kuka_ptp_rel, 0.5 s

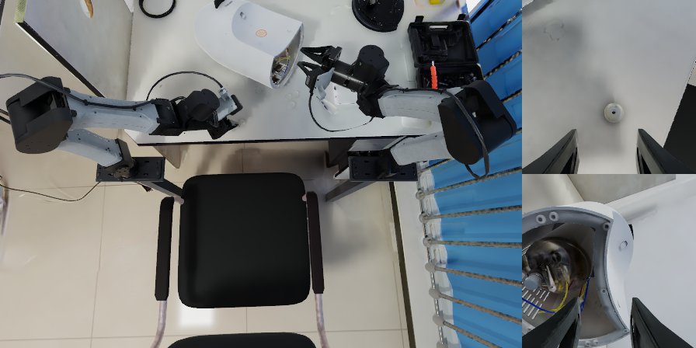R joints 33 78 22 47 -26 -73, 273 -132 181, 50 86 -13, 37 -8 93, 41. L joints -68 83 33 2 -6 -6, 149 80 56, 34 -58 -74, -86 -50 -1, 44. Camera -209 -15 879, 22 0 -98, 0 -100 0

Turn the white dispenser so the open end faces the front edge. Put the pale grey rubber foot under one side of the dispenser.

R: PTP_REL {A1 6.34, A2 8.94, A3 6.00, A4 3.39, A5 10.16, A6 1.87}
R: GRIP(41.9)
L: PTP_REL {A1 -0.61, A2 7.69, A3 0.07, A4 7.60, A5 -0.34, A6 -0.37}
L: GRIP(42.9)
